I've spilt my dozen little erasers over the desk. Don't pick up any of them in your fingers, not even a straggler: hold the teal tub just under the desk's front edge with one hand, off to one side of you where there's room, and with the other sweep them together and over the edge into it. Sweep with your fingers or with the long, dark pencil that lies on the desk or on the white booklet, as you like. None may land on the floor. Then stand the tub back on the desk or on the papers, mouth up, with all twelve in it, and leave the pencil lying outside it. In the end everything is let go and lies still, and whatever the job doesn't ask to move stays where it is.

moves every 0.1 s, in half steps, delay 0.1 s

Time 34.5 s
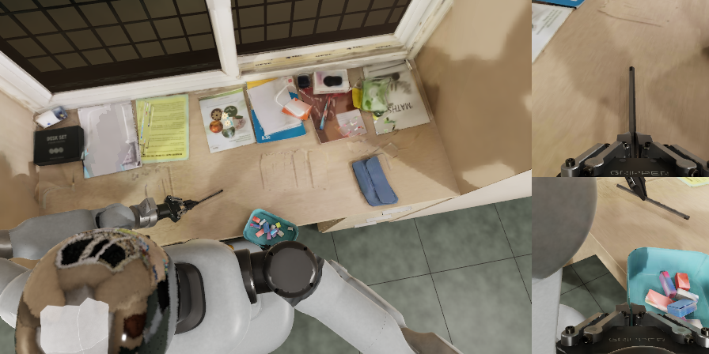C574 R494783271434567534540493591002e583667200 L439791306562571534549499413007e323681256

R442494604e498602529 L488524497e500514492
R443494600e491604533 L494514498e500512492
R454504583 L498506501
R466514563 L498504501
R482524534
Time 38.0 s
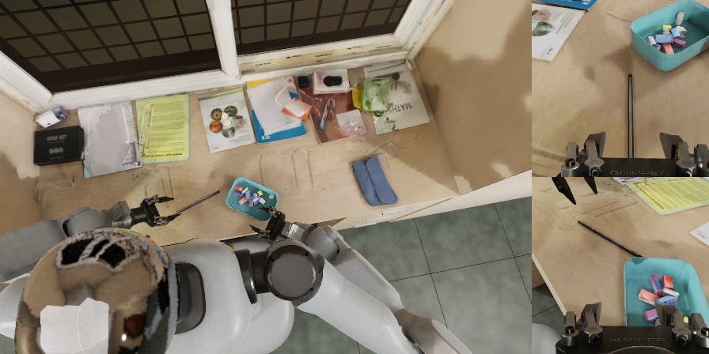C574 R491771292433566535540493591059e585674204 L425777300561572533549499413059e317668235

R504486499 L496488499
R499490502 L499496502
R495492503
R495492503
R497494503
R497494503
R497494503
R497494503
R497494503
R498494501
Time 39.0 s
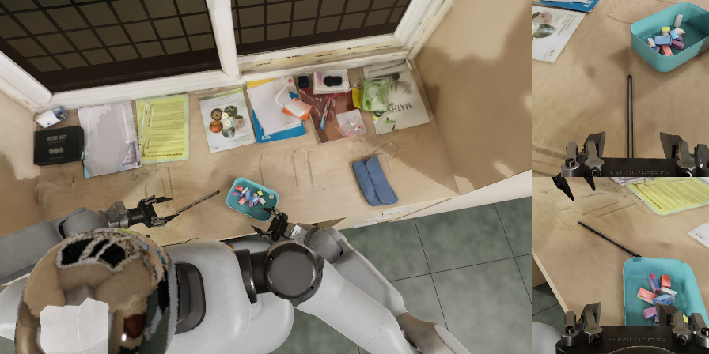C574 R492769291433566535540493591059e584671202 L424775299561572533549499413060e317667232

R498496501
hold
hold
hold
hold
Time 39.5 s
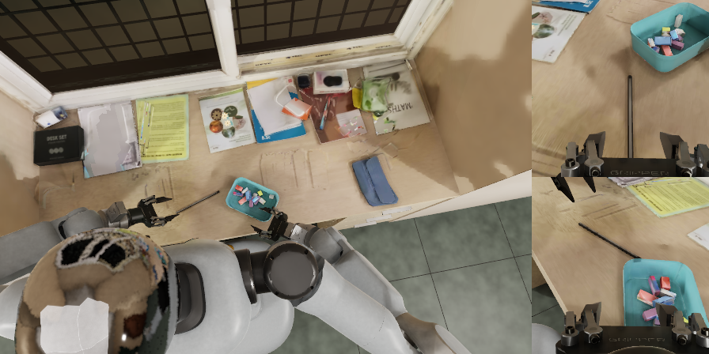C574 R492769291433565535540493591059e584671202 L424775299561572533549499413060e317667232

hold
hold
hold
hold
hold
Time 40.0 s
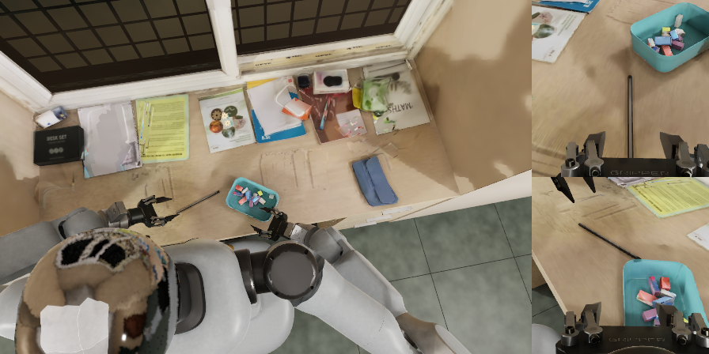C574 R492769291433565535540493591060e584671202 L424775299561572533549499413060e317667232

hold
hold
hold
hold
hold
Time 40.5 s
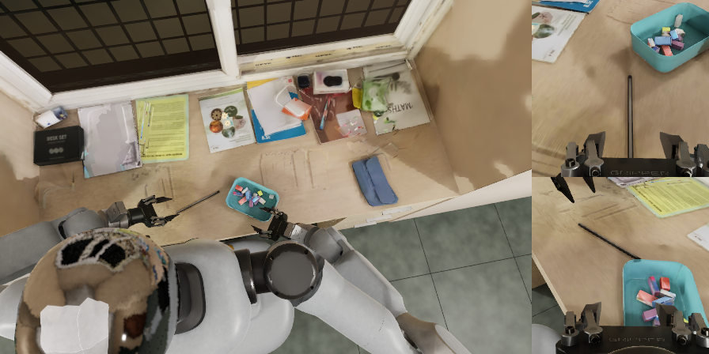C574 R492769291433565535540492591060e584671202 L424775299561572533549499413060e317667232

done
